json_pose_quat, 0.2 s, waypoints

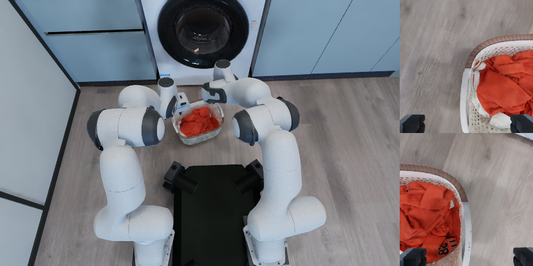R 685 -95 235, 1 -1 -100, 35 -94 1, 76. L 586 172 239, 2 2 -100, 34 -94 -1, 78. Camera -114 19 1321, 48 1 -88, -3 -100 -2
{"right": {"position": [0.685, -0.095, 0.235], "rotation": [0.005, 0.984, 0.180, 0.005], "gripper": 0.076}, "left": {"position": [0.586, 0.172, 0.239], "rotation": [0.009, -0.985, -0.172, -0.012], "gripper": 0.078}}

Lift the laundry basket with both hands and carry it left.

{"right": {"position": [0.677, -0.097, 0.234], "rotation": [-0.001, 0.984, 0.176, 0.001], "gripper": 0.078}, "left": {"position": [0.577, 0.173, 0.231], "rotation": [0.000, -0.985, -0.175, 0.004]}}
